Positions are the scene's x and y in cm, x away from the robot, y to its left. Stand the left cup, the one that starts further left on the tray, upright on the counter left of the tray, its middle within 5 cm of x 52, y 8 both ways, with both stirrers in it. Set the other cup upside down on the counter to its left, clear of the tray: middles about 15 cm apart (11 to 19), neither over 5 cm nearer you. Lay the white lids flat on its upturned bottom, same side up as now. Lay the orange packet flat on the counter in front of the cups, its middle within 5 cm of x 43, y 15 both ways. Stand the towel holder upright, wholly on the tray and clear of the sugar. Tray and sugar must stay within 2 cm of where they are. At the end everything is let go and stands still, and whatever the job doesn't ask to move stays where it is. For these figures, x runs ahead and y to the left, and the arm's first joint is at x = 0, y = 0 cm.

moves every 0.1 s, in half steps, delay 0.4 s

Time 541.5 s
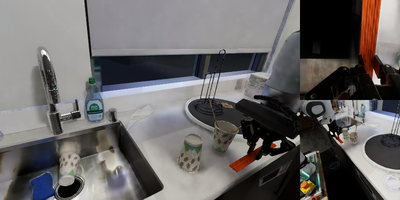C524 R581588343500600504452496588022e637452266

R467562541
R477542531
R485530525
R489520520
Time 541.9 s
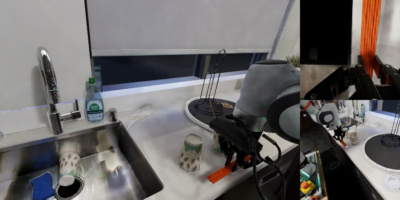C524 R572605348500600501452499588022e625454287

R491514518
R493510516
R493510516
R493510514498502500515
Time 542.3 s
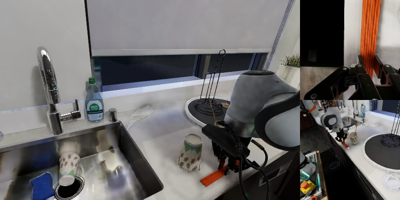C524 R570610349500600501452499588022e621457295

R493510514498502500515
R495510514498502500515
R496508510498502500508
R496504506
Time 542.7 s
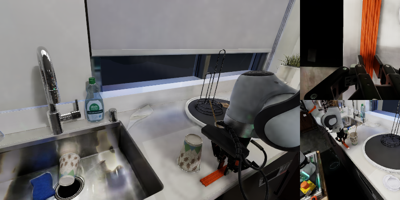C524 R570610350500600501452499588022e620457296

R498500500
hold
R502498496
R502498496
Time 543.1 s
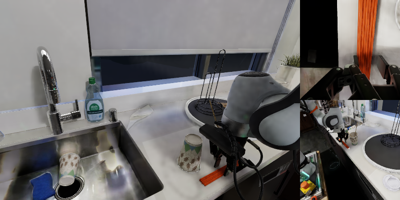C524 R569611352500600500453500588037e620458297

R502498496
R502498496
R502498496
R502498496
R502498496
R502498496
R504484490
R507470486
R515436475
R525408465
R553384462
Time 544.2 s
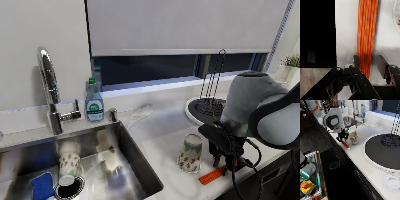C524 R568611352500600500453500588037e620458297

R579372461
R611370462
R631370463
R641374467
